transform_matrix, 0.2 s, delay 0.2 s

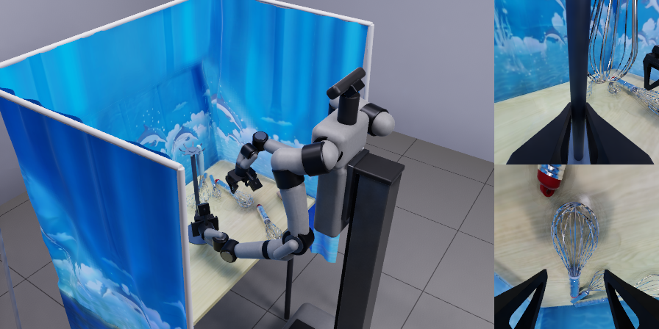R 466 -88 78, 16 -6 -98, 24 97 -1, 71. L 472 166 108, 83 -56 -1, -56 -83 3, 17. Camera -577 1290 1378, 49 -67 -56, -81 -59 0
right matrix: -0.957 0.241 0.164 0.466 0.235 0.971 -0.056 -0.088 -0.173 -0.015 -0.985 0.078; gripper: 0.071
left matrix: 0.019 -0.556 0.831 0.472 0.018 -0.831 -0.556 0.166 1.000 0.025 -0.006 0.108; gripper: 0.017

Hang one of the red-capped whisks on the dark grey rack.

right matrix: -0.957 0.246 0.155 0.454 0.244 0.969 -0.035 -0.091 -0.159 0.004 -0.987 0.067; gripper: 0.073
left matrix: 0.024 -0.556 0.831 0.471 0.018 -0.831 -0.556 0.166 1.000 0.028 -0.009 0.106; gripper: 0.012
